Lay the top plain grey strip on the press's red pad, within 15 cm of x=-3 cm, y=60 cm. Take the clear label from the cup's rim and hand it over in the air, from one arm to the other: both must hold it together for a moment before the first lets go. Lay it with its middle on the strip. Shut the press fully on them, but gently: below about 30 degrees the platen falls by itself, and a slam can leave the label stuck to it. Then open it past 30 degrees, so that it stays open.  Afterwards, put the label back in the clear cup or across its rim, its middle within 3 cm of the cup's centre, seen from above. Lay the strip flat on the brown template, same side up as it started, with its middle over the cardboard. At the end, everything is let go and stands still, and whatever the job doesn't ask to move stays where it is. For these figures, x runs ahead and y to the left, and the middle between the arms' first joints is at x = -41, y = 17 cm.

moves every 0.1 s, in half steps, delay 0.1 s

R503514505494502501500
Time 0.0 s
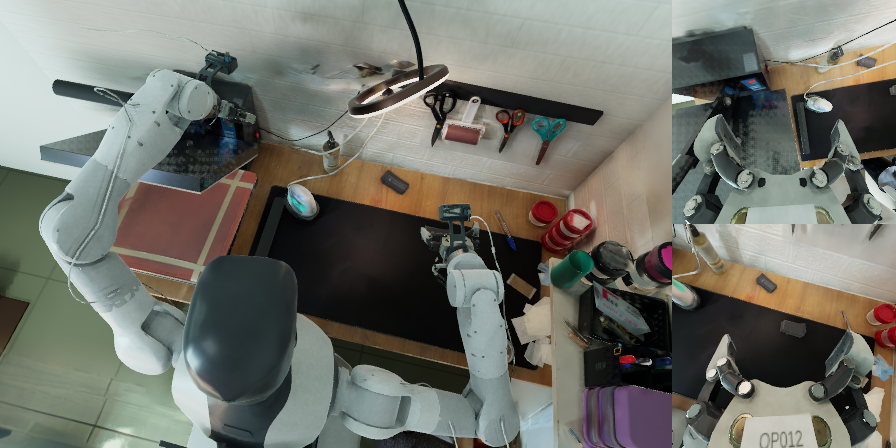C566 R572749362499557582600497503127e586763249 L437715426523581553592501460126e384673327

R507526513490502500500
R514554526480506502489e517440503
R520576535470508504489e512468538
R531598540462512502482
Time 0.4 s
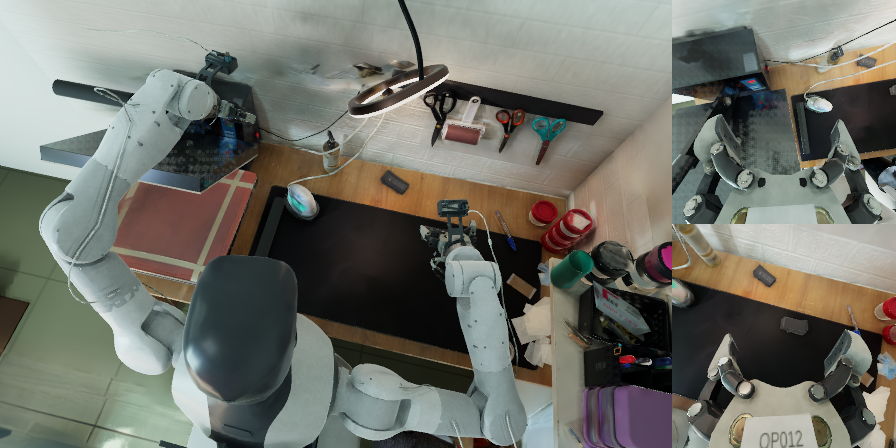C566 R575760366501568573600499499117e586760254 L437715426523581553592501460126e384673327

R521600551462510506488
R516602554461510508483
R522602553460510506489e485496593
R518600545466508505486e489482574
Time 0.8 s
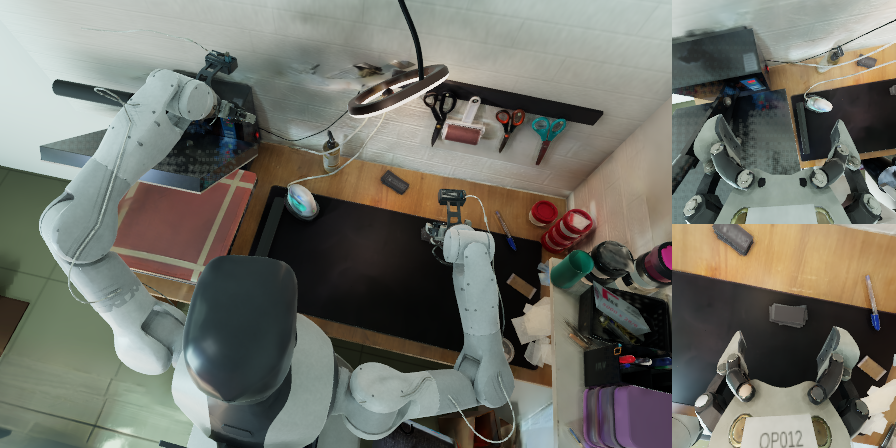C566 R580781377503586552600502492097e584763270 L437715426523581553592501460126e384673327

R522596536470508502491
R513584522482506502494
R502572510492502502500
R502552500e506490490
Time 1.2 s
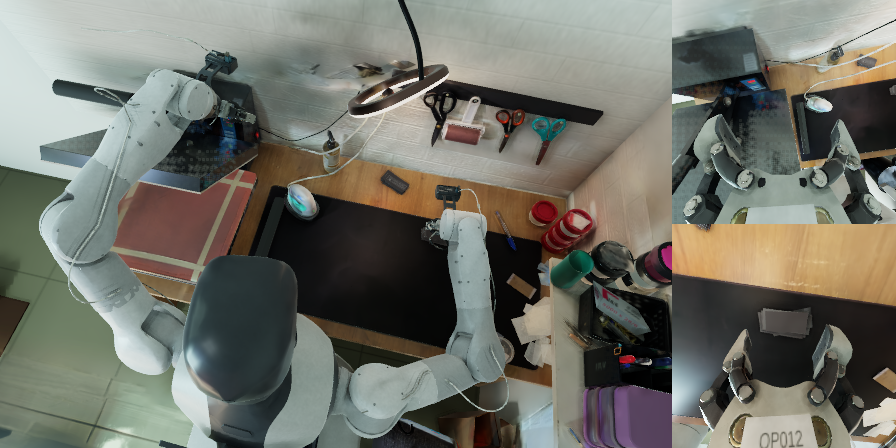C566 R583798382503592540599502488089e582762279 L437715426523581553592501460126e384673327

R500540498e510482490
R507516496
R504504499
hold
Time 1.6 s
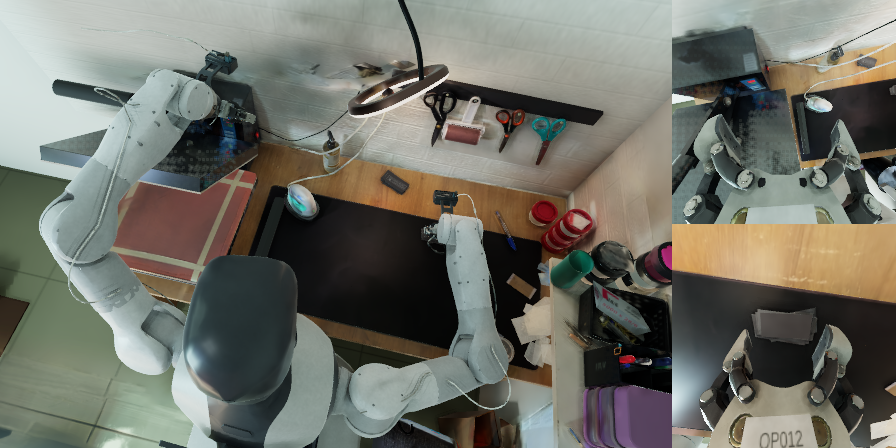C566 R582803382503592539599502488089e583761278 L437715426523581553592501460126e384673327

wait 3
R517504503
R531508503500502500500
R552512505500506500500
R563512507
